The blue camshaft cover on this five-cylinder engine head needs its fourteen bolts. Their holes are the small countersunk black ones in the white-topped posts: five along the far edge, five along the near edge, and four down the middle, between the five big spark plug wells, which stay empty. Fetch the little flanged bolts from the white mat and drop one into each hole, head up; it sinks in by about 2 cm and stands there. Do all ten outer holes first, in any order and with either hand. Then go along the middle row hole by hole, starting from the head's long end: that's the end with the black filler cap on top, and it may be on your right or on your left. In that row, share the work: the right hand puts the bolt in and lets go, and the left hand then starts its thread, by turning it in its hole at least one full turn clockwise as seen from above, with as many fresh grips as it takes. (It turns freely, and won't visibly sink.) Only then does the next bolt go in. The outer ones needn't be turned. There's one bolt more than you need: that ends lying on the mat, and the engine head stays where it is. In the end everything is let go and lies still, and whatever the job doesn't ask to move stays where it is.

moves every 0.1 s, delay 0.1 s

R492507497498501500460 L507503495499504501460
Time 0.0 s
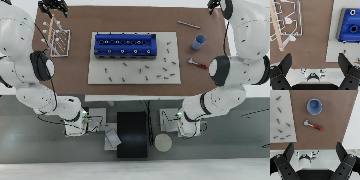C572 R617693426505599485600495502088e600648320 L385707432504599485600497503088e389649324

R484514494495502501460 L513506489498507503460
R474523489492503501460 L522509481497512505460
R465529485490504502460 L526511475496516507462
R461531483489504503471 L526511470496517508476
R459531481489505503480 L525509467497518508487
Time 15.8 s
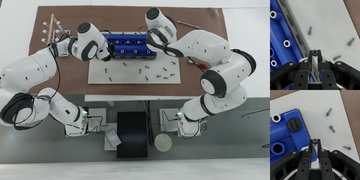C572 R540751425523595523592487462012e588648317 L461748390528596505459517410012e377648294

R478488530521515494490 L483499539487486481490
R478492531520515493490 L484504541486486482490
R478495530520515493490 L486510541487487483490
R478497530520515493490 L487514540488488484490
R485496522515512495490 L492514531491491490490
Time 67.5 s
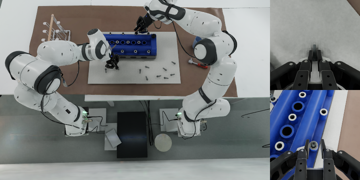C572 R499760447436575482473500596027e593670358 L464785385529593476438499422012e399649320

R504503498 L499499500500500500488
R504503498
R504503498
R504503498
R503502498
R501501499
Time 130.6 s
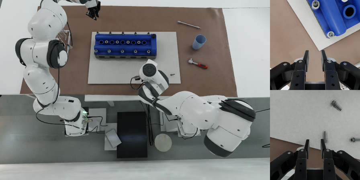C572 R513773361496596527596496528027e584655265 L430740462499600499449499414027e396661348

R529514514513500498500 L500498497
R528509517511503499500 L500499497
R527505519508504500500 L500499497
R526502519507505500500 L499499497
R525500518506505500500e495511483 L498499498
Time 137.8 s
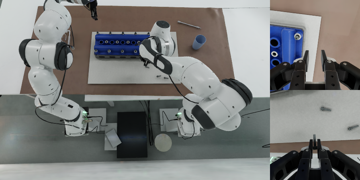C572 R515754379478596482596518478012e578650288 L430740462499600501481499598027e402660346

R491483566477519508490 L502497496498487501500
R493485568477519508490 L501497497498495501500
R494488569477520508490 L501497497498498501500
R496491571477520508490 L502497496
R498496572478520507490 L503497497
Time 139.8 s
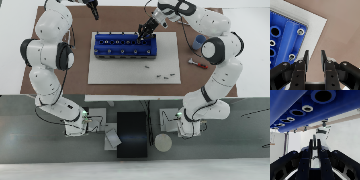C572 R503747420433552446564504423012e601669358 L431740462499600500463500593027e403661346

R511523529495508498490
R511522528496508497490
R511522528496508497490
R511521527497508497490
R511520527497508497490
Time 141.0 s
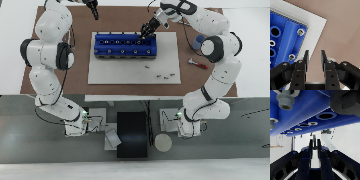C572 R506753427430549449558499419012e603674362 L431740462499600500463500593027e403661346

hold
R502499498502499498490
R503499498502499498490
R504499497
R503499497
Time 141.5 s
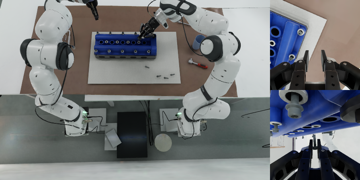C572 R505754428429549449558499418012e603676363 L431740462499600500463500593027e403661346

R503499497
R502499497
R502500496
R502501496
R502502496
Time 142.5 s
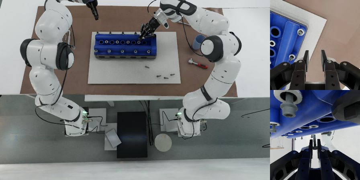C572 R506754427430550449558498419012e603675362 L431740462499600500463500593027e403661346

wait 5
R499505501
R499509501
R499510501
R499510501
R500510502
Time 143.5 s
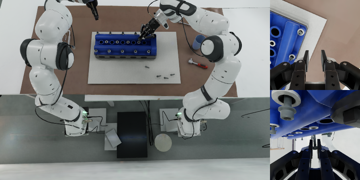C572 R506755427430551450557498418012e603674362 L431740462499600500463500593027e403661346

R500511502
R500513503
R500513503
R499513503
R499512503
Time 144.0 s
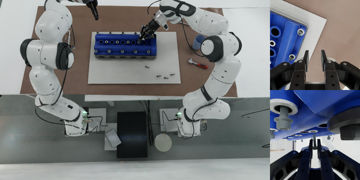C572 R506757427430551450557498418012e603675362 L431740462499600500463500593027e403661346

R499511504
R499509504
R499508504
R499507504
R499507504
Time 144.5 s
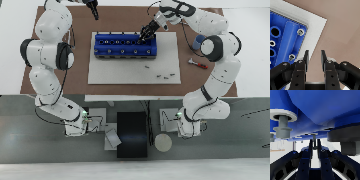C572 R506759427430550450557498418012e603675363 L431740462499600500463500593027e403661346

R499506504
R499505503
R499504502
R499503501
hold
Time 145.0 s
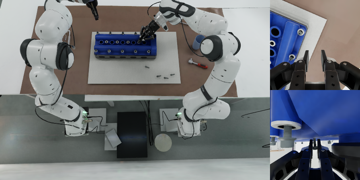C572 R506760427429550450557499418012e603676364 L431740462499600500463500593027e403661346

R499497501
R500496501
R500496500
R500496500
R500496500
R500497500
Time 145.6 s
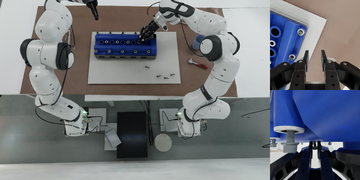C572 R506761428430550449558499419012e603677365 L431740462499600500463500593027e403661346

R500497500
hold
hold
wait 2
R500499500500500500515
R500499500500500500515
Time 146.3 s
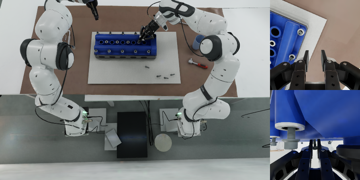C572 R506760428430550449558499419012e603677365 L431740462499600500463500593027e403661346

R500499500500500500515
R500500499500500500507
hold
R500501498
R500501498
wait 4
R501500499
R501499499
R501493498500497500507
R502488498502493501507
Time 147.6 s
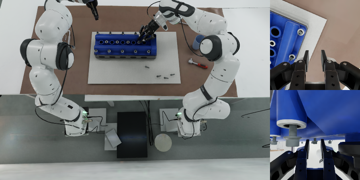C572 R506760428430550449559499419027e603677365 L431740462499600500463500593027e403661346

R505479496504486502506
R509472496508480503500
R513470494510476504500
R515472493510475505500
R518477490510474506500
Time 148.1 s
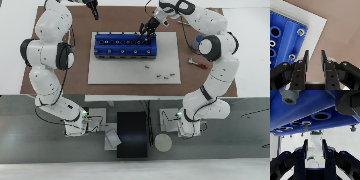C572 R509751423440551438573503432034e601677365 L431740462499600500463500593027e403661346

R520482488509474506500
R522486487509474507500
R523489486509474507500
R524492485509474507500
R525493484509474507500
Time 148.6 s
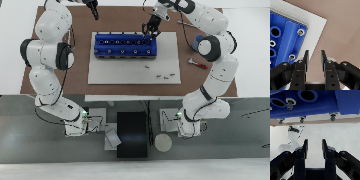C572 R518744415460556427591513460034e600677364 L431740462499600500463500593027e403661346

R526495482509474506500
R528495481510473506500
R530495480510473506500
R531496479510473505500
R532498476510474505500
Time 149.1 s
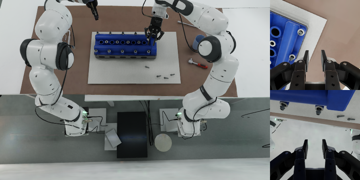C572 R526742408480560423597521492034e599675363 L431740461499600500463500593027e403661346

R533501474510473505500
R535504472510473505500 L510501496500500500510
R537506471510473504500e498465462 L520502492500500500510
R535507473509475504500e497466461 L532503486500500500509
R532508477509478503500 L541504483
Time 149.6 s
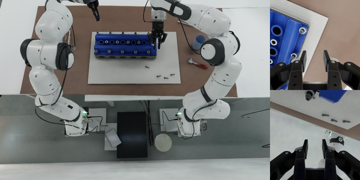C572 R535742400499566425594527522034e598669357 L433740461499600499464500593036e403661346

R528509481510480503500 L543504482
R527511483510481503500 L544505482
R526512483509481503500 L543505483
R526512484509481503500 L542505484502498501500
R525513484509480503500 L542506485502498501500
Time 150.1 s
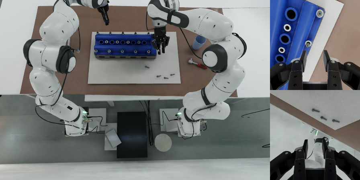C572 R543743391515572432584528547034e596659345 L450741452499600498465502594036e407660343

R526514485509480503500 L542506485502498501500
R526514485509480503500 L541506486502498500500
R526514485510480503500 L542507487502498500500
R527514486510479502500 L543508487502498500500
R527514486510480502500 L542509488503498501500
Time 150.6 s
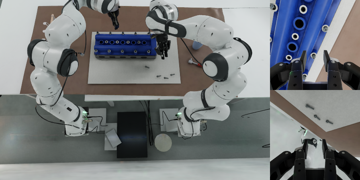C572 R549747386524577441570528565034e593653333 L466743444499600497465502594036e410660342

R526515487510480502500 L544511489503498501500
R526516487510480502500 L545513490502498501500
R524516486509480502500 L545515491
R523516486509480502500 L546518493
R521517486508481503500 L547520495502498500500
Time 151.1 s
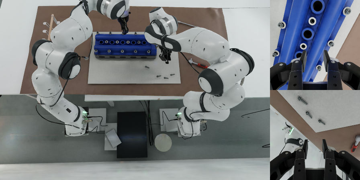C572 R556753381534582454553524582034e586648316 L481745435499600498465501594036e414660340

R518516486508481503500 L547520496502498500500
R517519485509480504500 L548522497502498500500
R517521485509478504500 L548524497502498500500
R515518488508481504500 L540522501502498500500
R516520488509480504500 L535525504502498500500
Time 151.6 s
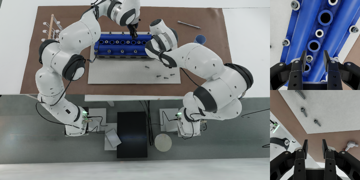C572 R561759377540586467534520592034e580648301 L495750429499600498466501594036e419662340

R516523489509477504500 L532527505502497500500
R515528489510475505500 L526527507502497500500e525518507
R515531488510473505500 L522527508502497500500e524517505
R513531490510473504500 L518522509
R512528492510475504500 L516517508
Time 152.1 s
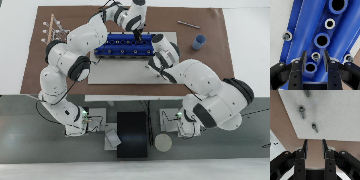C572 R566771373542590487505512599034e579649285 L503759426498600499466500594036e424666341

R509519495508481503500 L514512508500497498500
R507515498507484503500 L512509508500497498490
R504512500506485503500 L512508508500497498490
R503509501505487503500 L513508508500497498491
R502509500504489502500 L513508508500497498500
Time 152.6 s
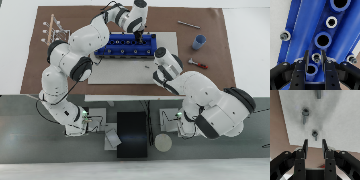C572 R568779371540592503484504599034e580651277 L503761426497600500466499594027e426667341

R502507500504490502500 L513508508500497498500e516510500
R502504501503491501500 L513508508500497498500e516510499
R502503501503493501500 L513507508
R501502502503494500500 L512506507
R501501502503495500500 L509504506
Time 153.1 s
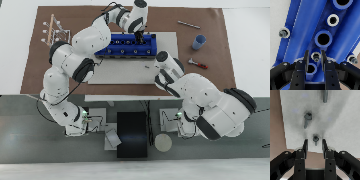C572 R568783371538592507478502598034e581651277 L505762427498600500463499593026e428668341

R501500502502495500500 L504502505
R500500501502495500491 L500500503
R500499501502495500491 L498498501
R500501501502495499491 L498497498
R500502501502495499500 L498498497e503498493
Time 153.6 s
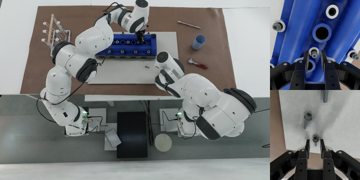C572 R568783371537592508477501597025e581651277 L507763429499600500464499593026e430670341

R501503501502496499500 L498499496e504498492
R501504502502497499500e500500501 L498499496
R501503502e500500501 L497501496
R501502502 L497503496
R501501502 L496503498
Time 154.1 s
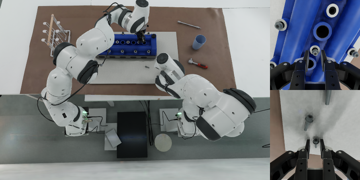C572 R568784370537592509476501597024e581651277 L507762429499600501464499593026e431670340

R501501502 L496501499
R501501502 L498500499
hold
hold
hold
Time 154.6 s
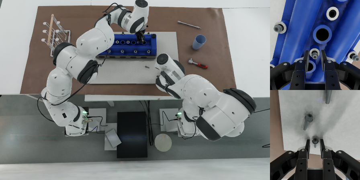C572 R569784371538592510474500597024e581651277 L506763429498600500463500593026e431670340

hold
hold
hold
hold
hold
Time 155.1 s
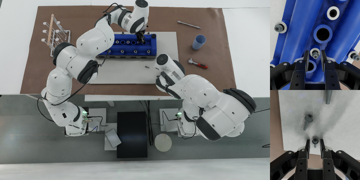C572 R569784371538592511474500596024e581651276 L507763428498600500464500593026e431670340

hold
R499500500499500500475 L500498500500500500473
R499500500499500500475 L500498500500500500473
R499500500499500500476 L500498499500500500474
R499500500499500500488 L500498500500500500487
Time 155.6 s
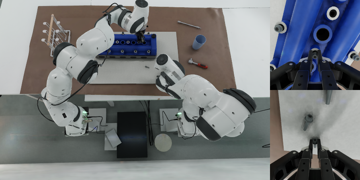C572 R569784371538592511474499597012e581651276 L506763428498600500464500593012e431670340

R499500500499500500488 L500499500500500500487
R499500500499500500488 L500499500500500500487
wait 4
L500500500500512500490
L500500500500524500490
R500499500 L500500500500545500490
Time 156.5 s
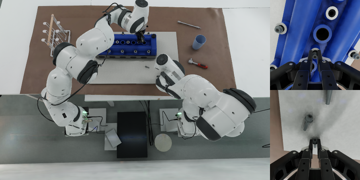C572 R569784371538592511474499596012e581651277 L506763428499600500470500595012e431669340

R500498500 L500500500500561500490
R501494500 L499500501500571500490
R501490500 L499500501500576500490
R501487501 L499501501500578500490
R501486501 L500501502501579500490
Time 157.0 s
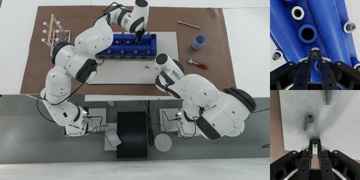C572 R568784371538592509474501597012e581651277 L506763428499600498548502588012e430669341

R501488501 L500501502501580500490
R501490501 L500501502502578500490
R502491500 L500501502502557500490
R503491500 L500501502502557499490
R503491500 L500501502502563499490
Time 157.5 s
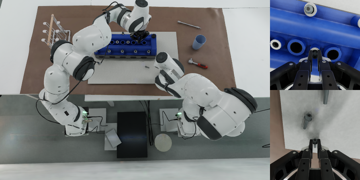C572 R568783371538592508475501597012e581651277 L506763428499600497599502513012e427669343

R503491500 L500501502502572499490
R503492501 L501501502502574499490
R502493500 L501501501502555499490
R502496499 L501500501502556499490
R501499498 L501500501502562499490
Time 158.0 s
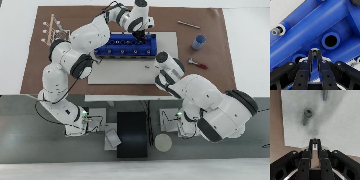C572 R568780372538592510473501596012e582652275 L506763428498600497576499435012e425669345

R502502498 L501500501502572499490
R502504497 L501501501502573498490
R502504498 L502501501502554499490
R500503499 L501501500502556499490
R499502500 L502501500502562499490
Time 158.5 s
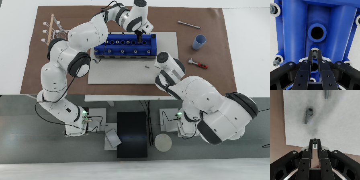C572 R569780371538592510474501597012e582652273 L505763428498600497503497400012e422669347

R498502501 L502501500502572499490
R498502501 L502502500501574499490
R498502501 L502502500501555499490
R498501501 L501503500501556500490
R499501501 L501504500500562500490
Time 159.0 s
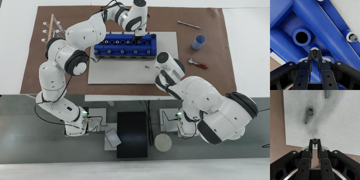C572 R569780371538592510474500597012e582652273 L506762429499600499428499431012e420669349

L501505500500571500490
L501505500499576500490
L501506500499566501490
L501506500499555501490
L501506500499534501490
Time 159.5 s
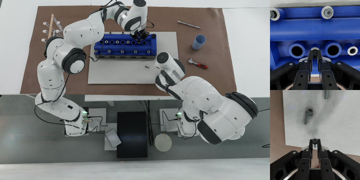C572 R569780371538592510474500596012e582652273 L506761429500600500401500512012e418669350

L500506500499518501490
L500503500499507501524
L500500500499503502524
L500500500499502502524
L502499504501477501515
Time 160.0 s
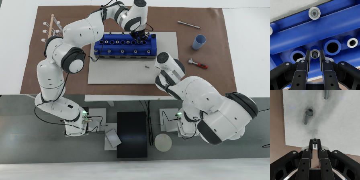C572 R569780371538592510474500596012e582652273 L506762427499600499406499533027e417669351

L502498508502453500500
L502499509502433500500e501502501
L503498508503424500500
L504497507503420499500
L505497506503420499500
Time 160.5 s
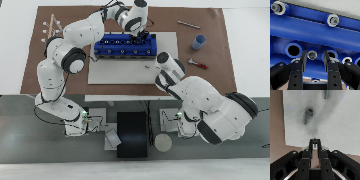C572 R569780371538592510474500596012e582652273 L505762427497600498404496471036e418669351

L505496506503440498500
L505496506503440499500
L504496506504434499500
L504496507504425499500
L505497506504423499500
